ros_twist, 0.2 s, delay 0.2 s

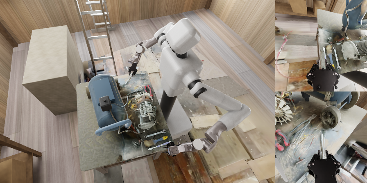R 242 -343 35, 52 44 -73, 65 -76 0, 24. L 250 431 126, 60 -30 -74, -17 -95 25, 24. Camera 515 597 1221, -19 -52 -84, -94 34 0

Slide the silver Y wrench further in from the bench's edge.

right_twist: {linear: {x: -0.001, y: -0.001, z: -0.004}, angular: {x: 0.00, y: 0.00, z: 0.00}}
right_gripper: {position: 0.024}
left_twist: {linear: {x: 0.000, y: 0.000, z: 0.000}, angular: {x: 0.00, y: 0.00, z: 0.00}}
left_gripper: {position: 0.024}
